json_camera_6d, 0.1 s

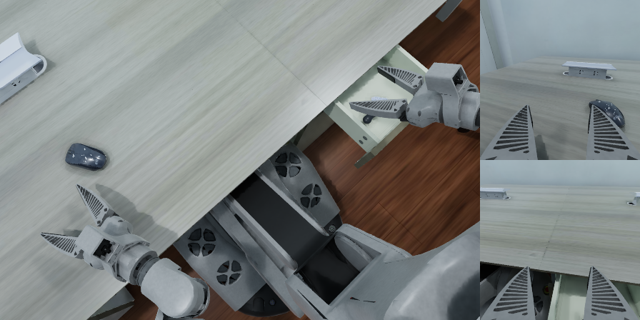R 301 -169 818, -63 -34 70, 63 -75 21, 106. L -372 110 742, -83 -37 43, 50 -83 25, 107. Camera 816, 0 -27 -96
{"right": {"position": [0.301, -0.169, 0.818], "rotation": [-0.448, -0.573, -0.687, 0.630, -0.747, 0.213], "gripper": 0.106}, "left": {"position": [-0.372, 0.110, 0.742], "rotation": [-0.263, -0.416, -0.871, 0.500, -0.831, 0.246], "gripper": 0.107}}

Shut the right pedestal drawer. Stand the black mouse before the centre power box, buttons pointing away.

{"right": {"position": [0.380, -0.160, 0.836], "rotation": [-0.468, -0.637, -0.613, 0.687, -0.698, 0.201], "gripper": 0.108}, "left": {"position": [-0.351, 0.068, 0.748], "rotation": [-0.296, -0.386, -0.874, 0.438, -0.868, 0.235], "gripper": 0.108}}
